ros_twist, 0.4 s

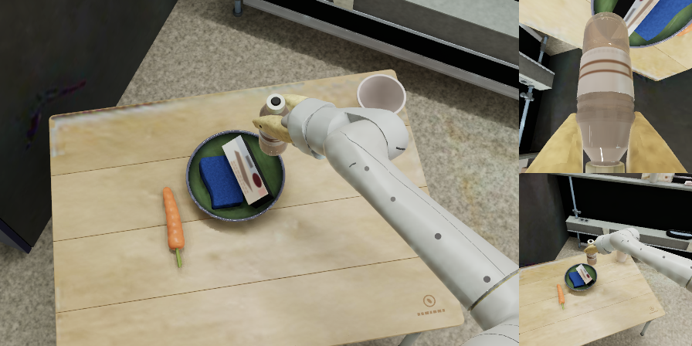R 727 70 253, 47 61 -64, -80 61 -1, 59. Camera 150 13 1317, 39 5 -92, 14 -99 0

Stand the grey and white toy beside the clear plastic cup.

twist: {linear: {x: 0.109, y: -0.071, z: -0.054}, angular: {x: 0.00, y: -0.01, z: -0.16}}
gripper: {position: 0.018}
